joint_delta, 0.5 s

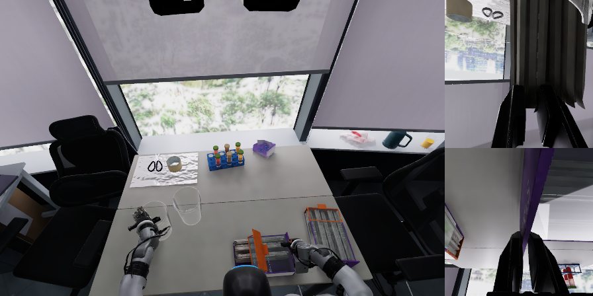R joints -47 -101 46 -25 -54 -38 33, 256 -233 82, 46 3 -89, -3 100 1, 5. L joints -129 104 -127 -1 58 -6 -32, 359 385 229, 81 45 -39, -51 86 -6, 7. Camera -48 46 1020, 69 -1 -72, -4 -100 -3

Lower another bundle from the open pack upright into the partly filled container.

R497503501505503492515495 L503506496496497517509513
